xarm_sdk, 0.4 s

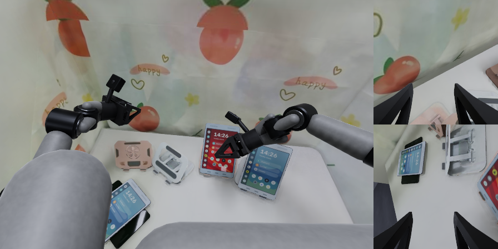R 425 -40 180, -7 80 -59, 60 -44 -67, 46. L 565 260 257, 70 -51 -49, -59 -81 0, 47. Base. Camera 66 65 675, 71 1 -71, 1 -100 0
right.set_servo_cartesian([425.2, -40.4, 180.5, -131.7, -26.5, 26.7])
right.set_gripper_position(433)
left.set_servo_cartesian([564.7, 260.5, 256.5, -179.6, -60.6, -36.5])
left.set_gripper_position(442)
base.move(0.0, 0.0, 0.0)

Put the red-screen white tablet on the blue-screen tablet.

right.set_servo_cartesian([484.5, -108.7, 200.8, -139.7, -29.5, 37.6])
right.set_gripper_position(436)
left.set_servo_cartesian([564.6, 260.3, 256.3, -179.6, -60.6, -36.5])
left.set_gripper_position(439)
base.move(-0.2, 0.2, 0.0)
